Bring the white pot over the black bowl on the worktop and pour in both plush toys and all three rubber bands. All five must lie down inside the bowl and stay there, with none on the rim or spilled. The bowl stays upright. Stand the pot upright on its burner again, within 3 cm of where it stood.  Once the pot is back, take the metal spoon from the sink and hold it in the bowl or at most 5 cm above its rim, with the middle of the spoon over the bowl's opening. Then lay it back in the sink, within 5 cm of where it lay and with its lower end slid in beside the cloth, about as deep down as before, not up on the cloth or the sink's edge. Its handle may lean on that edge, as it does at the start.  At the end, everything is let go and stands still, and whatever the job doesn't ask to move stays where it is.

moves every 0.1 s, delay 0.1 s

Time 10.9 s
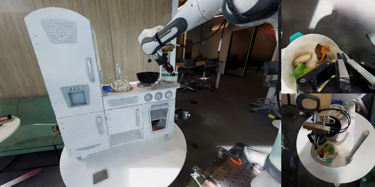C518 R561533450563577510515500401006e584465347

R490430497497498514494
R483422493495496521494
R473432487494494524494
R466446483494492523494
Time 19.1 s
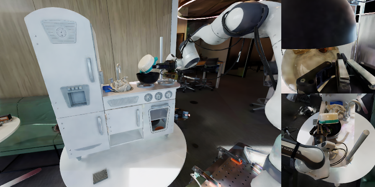C518 R520516438412499452548500412006e606472365

hold
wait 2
R501497500499500501494
R502495501498500503494
R503491501497500506494
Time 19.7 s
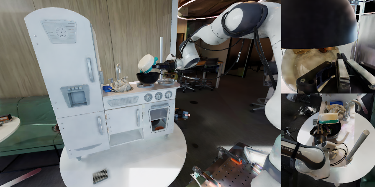C518 R520516438413498452548500413006e606472365

R503490502495500507494
R504489503494500509494
R504488503494500510494
R504487503493500510494
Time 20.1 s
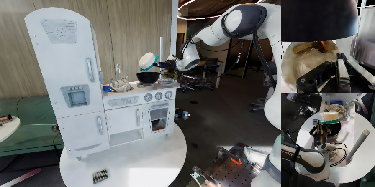C518 R521512439413490452548501412006e607473366

R504487502493500511494
R503487502493500511494
R503487501493500510494
R503488501493500510494
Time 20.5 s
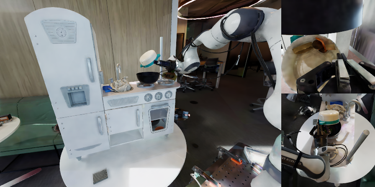C518 R522508440415476453548501412006e608475369

R502488500493500509494
R501493499494500506494
R500497498496500503494
R499499497497499500494
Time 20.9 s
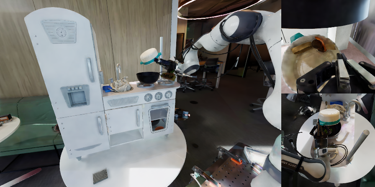C518 R523504441418466454548502412006e609477370

R499500496
R499500497
R499500497
R499500497
